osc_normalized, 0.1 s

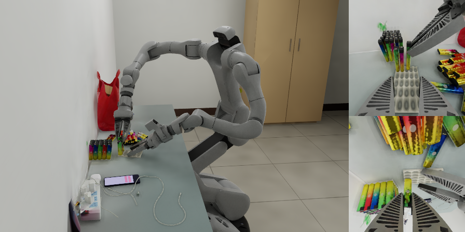R 422 -55 79, 36 61 -71, -84 54 5, 19. L 383 -11 20, 72 -45 -52, -53 -85 0, 65. Base. Camera 909 1592 826, -41 -85 -34, -90 44 0

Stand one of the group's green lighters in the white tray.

[0.007, 0.007, -0.002, 0.003, -0.005, -0.002, 0.78, 0.000, 0.000, 0.000, 0.000, 0.000, 0.000, -0.02, 0.000, 0.000, 0.000]
